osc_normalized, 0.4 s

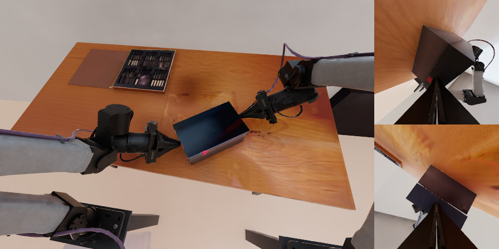R 358 -97 70, -21 85 -48, -68 -49 -55, 0. L 238 97 72, 25 -86 -44, 63 -19 75, 0. Camera 58 2 543, 46 13 -88, 14 -99 -7

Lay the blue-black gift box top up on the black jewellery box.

[-0.008, -0.004, -0.037, -0.005, 0.011, -0.001, 1.00, -0.005, 0.006, -0.033, 0.009, 0.013, 0.002, 1.00]
